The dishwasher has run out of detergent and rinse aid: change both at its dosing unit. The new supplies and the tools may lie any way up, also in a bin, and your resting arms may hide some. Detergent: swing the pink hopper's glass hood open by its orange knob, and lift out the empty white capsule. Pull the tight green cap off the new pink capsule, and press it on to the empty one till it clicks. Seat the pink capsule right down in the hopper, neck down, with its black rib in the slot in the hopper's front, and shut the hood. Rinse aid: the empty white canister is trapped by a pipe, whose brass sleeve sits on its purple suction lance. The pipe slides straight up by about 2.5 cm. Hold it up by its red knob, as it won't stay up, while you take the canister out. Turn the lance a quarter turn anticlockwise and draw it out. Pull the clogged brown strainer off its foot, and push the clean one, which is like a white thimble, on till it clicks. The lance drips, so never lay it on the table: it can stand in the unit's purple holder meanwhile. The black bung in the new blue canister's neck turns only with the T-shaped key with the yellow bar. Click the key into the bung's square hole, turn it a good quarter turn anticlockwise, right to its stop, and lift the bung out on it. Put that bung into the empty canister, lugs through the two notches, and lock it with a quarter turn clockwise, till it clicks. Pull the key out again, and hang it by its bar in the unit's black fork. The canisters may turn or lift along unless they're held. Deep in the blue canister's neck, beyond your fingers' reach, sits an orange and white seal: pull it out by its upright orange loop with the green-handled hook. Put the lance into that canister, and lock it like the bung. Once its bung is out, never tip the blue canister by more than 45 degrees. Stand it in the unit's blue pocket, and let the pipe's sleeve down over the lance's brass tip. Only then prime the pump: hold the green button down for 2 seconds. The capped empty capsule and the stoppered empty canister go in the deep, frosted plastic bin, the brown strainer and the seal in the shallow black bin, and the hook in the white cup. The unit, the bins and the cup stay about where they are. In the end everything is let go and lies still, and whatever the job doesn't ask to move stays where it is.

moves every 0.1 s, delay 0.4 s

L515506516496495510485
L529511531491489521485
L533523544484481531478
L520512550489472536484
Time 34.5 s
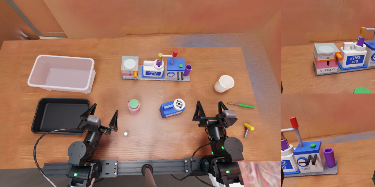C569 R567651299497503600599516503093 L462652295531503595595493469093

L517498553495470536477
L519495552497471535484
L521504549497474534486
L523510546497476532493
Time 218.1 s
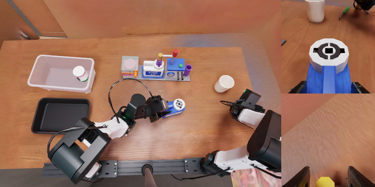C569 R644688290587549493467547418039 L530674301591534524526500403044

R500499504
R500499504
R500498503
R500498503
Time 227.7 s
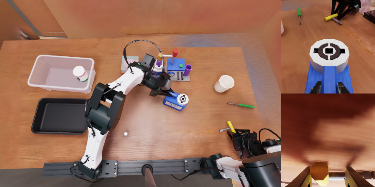C569 R609697274486581557404502473035 L536674315586535462459500409014

R511488512497455488517 L500498501
R510489512498454487512 L499498501
R511490511498454488518 L499498501
R511490510498454488513 L500498501
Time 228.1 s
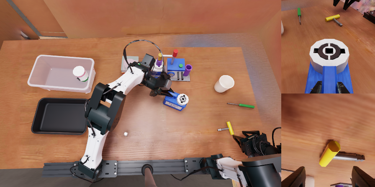C569 R612689271479584550410504456051 L536674315586535462459500409014

R511490510498454489516 L500498501
R510490509498454489511 L500498501
R511490510497454490511 L499498501
R512490510497454490506 L499498501
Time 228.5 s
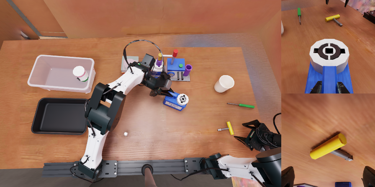C569 R612686274464587533441505420074 L536674315586535462459500409014

R512493509497457490500 L500498501
R510496508497460491500 L500498501
R505507504498472493500 L500499500
R501517501499483495500 L500500500
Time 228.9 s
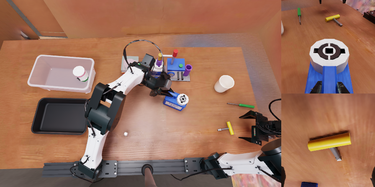C569 R613684278458590510485504401091 L536674315586535462459500409014

R500514499500492497500
R498507497499496499500
hold
hold
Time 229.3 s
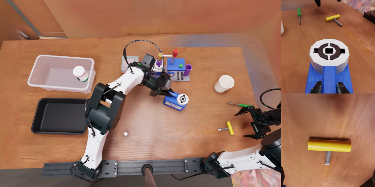C569 R614685280464593493522501403093 L536674315586535462459500409014

R500500502
R500500502
hold
R500499502
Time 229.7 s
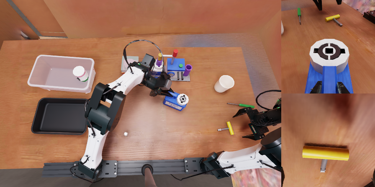C569 R613688279465593490526500404093 L536674315586535462459500409014

R500499502
hold
hold
hold
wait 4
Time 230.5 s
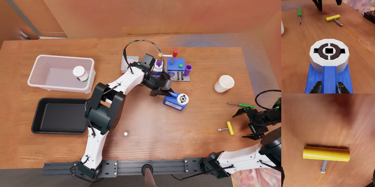C569 R613688279466593490527500404093 L536674315586534462459500409014

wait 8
R499503500503507499500
R497507501505515498500
R493511500504516499500
R491513499502516501500
R490516500500511503500
R489518500499507504500
R491516501499504504500
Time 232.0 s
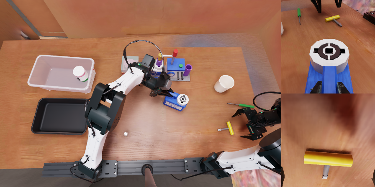C569 R613690280469595494523502403093 L536674315586534462459499409014

R491515500499503504500
R492512500499502504500
R493509499498502505500
R495508497497501504500
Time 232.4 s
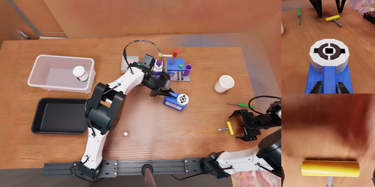C569 R611695279470595499514503401093 L536674315586534462459499409014

R497508496497500503500
R497507496497500503500
R497507497497500503500
R497507497498501503500
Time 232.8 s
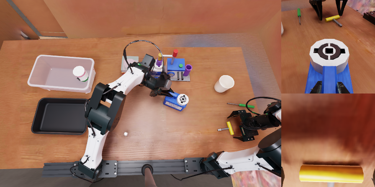C569 R610697279469595499514503401093 L536674315586534462459499409014

R497507497498501503500
R497507498498501503500
R497506498498501503500
R497506498498501503500
R497506498498501503500
R497506498498501503500
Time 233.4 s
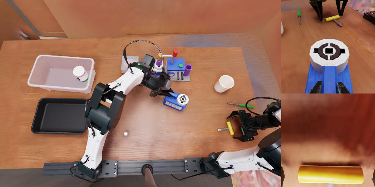C569 R610697279469595499514503401093 L536674315586534462459499409014

R497506498498501503500
R498505498498500502500
R499503499
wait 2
R499502500499500501460
R499502500499500501460
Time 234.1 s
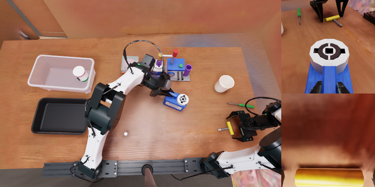C569 R609699279468595498514502401093 L536674315586534462459499409014

R500501500500500501460
R500501500500500501460
R500501500500500501460
R500501500500500501460
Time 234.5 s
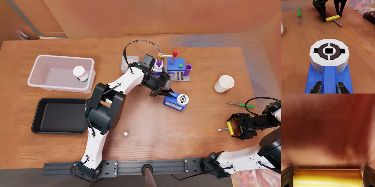C569 R609699278468595497514501401068 L536674315586534462459499409014

R503484503501500499490
R506467506503500497490
R499459508505498493490
R495457511509497489490
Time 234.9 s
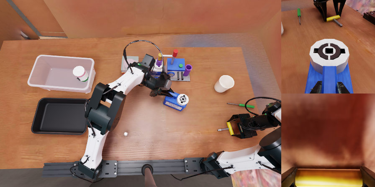C569 R609699278468595497514501401063 L536674315586534462459499409014

R478456517514491481490
R464458521518486476490
R455454524521484473490
R456451524521485472490
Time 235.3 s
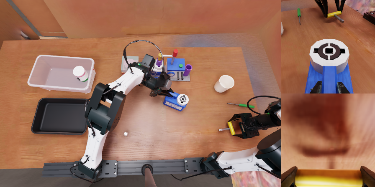C569 R608692279469595497515502401063 L536674315586534462459499409014

R457450522521487471490
R460450522521489470490
R463450521522492470490
R467449523524493469490
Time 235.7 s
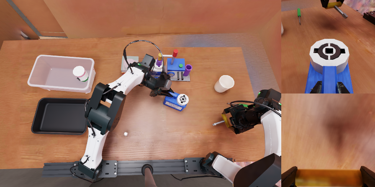C569 R594677287492599514538516409063 L536674315586534462459499409014

R469448529528494468490
R470446532532494468490
R471455532533494468490
R471463533533493468490
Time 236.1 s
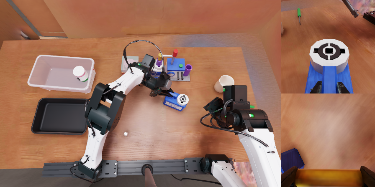C569 R574664293512593535566519427063 L536674315586534462459499409014

R473478529531493468490
R477494523527493467490
R492508512517497472490
R506513504509500478490
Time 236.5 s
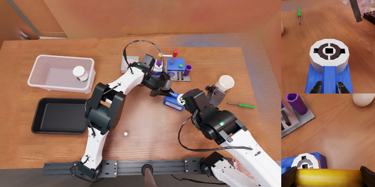C569 R556654303526573563584515448063 L536674315586534462459499409014

R511505500505502486490
R509497499504502491490
R506492500504502495490
R505492500503502496490
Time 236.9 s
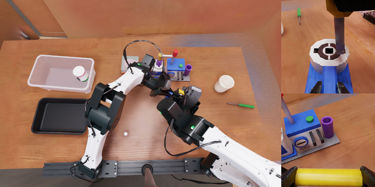C569 R545656311532547582591508460063 L536674315586534462459499409014

R504493500503502497490
R504493500503502497490
R504493500503502497490
R504494500503502497490
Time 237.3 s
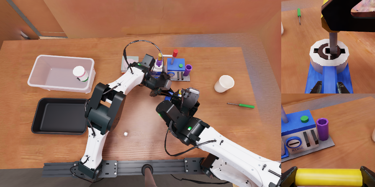C569 R546658311535543583592501460063 L536674315586534462459499409014

R504494500502501498490
R504494500502501498490
R504494500502501498490
R504494500502502498490
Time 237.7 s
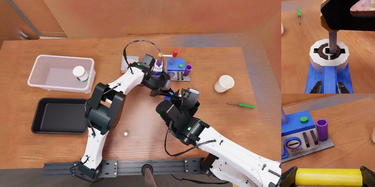C569 R546658311536543583592501460063 L536674315586534462459499409014

R504494500503502498490
R504494500503502498490
R504494500502502498490
R504494500502502498490
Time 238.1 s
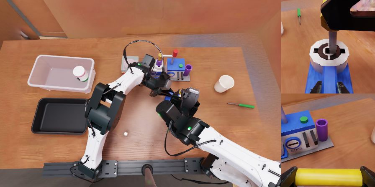C569 R546658311536543583592500460063 L536674315586534462459499409014

R503494500503502498490
R504493500503502498490
R504493500503502498490
R504493500503502498490
R504493500503502498490
R504493500503502498490
R503494500
R502495500
R501497500
R500497500
R500497500
R500498500
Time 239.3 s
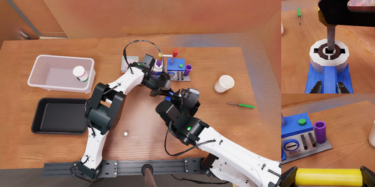C569 R547657311538541583591499459063 L536674315586534462459499409014

R503501502500501501490
R505504503499503501490
R505507503499503501490
R504510503498503501490
R503511502499503501490
R502511502499503502490
